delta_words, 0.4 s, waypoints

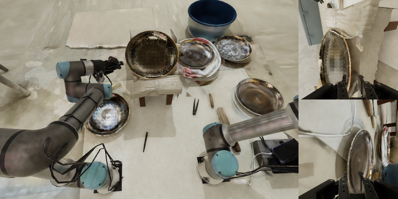R 899 919 436, -52 56 65, -37 -83 42, 26. L -185 661 632, 71 47 52, -53 85 -3, 29. Camera 1000, -2 86 52, 100 2 0

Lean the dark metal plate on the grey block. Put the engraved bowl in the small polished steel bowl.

R left 17 down 37 away 27 cw 1 tipleft 1 open 1 L up 1 tipaway 0 open 1
